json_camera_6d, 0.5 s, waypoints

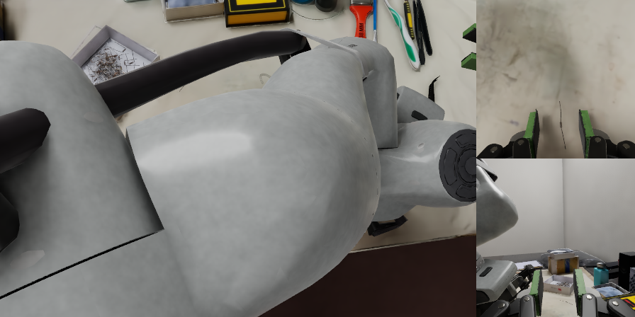R 291 -136 728, -94 -26 -21, 17 -91 39, 35. L 143 -3 888, -21 -3 98, 93 -31 19, 44. Camera 841, 2 -39 -92
{"right": {"position": [0.291, -0.136, 0.728], "rotation": [0.297, -0.328, -0.897, 0.167, -0.907, 0.387], "gripper": 0.035}, "left": {"position": [0.143, -0.003, 0.888], "rotation": [-0.294, -0.951, -0.096, 0.932, -0.308, 0.190], "gripper": 0.044}}

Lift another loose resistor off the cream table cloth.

{"right": {"position": [0.291, -0.136, 0.728], "rotation": [0.296, -0.328, -0.897, 0.166, -0.907, 0.387], "gripper": 0.035}, "left": {"position": [0.146, 0.002, 0.892], "rotation": [-0.308, -0.948, -0.074, 0.926, -0.317, 0.207], "gripper": 0.044}}
